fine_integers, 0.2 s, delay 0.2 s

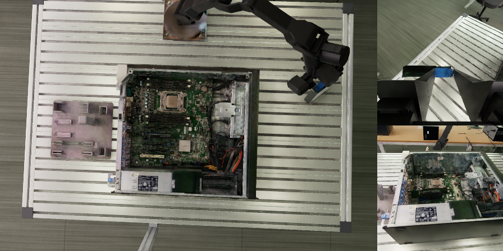R 305 414 163, 53 36 -77, 56 -83 0, 34. Camera 467 -20 1399, -5 0 -100, 6 100 0
30541,41447,16304,-26622,-8110,-9602,3404

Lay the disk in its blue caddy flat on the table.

28678,40289,15536,-26452,-8063,-9827,2881
